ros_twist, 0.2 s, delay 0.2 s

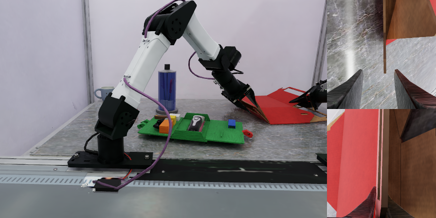R 515 -369 49, 79 57 -23, 6 -45 -89, 2. L 350 -135 63, 30 -64 -70, 8 -72 69, 29. Camera -551 157 300, 96 4 -26, 4 -100 0

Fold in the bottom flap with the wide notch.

right_twist: {linear: {x: -0.003, y: 0.002, z: -0.008}, angular: {x: 0.03, y: 0.02, z: 0.01}}
right_gripper: {position: 0.000}
left_twist: {linear: {x: 0.007, y: -0.010, z: -0.012}, angular: {x: -0.02, y: 0.00, z: 0.01}}
left_gripper: {position: 0.030}
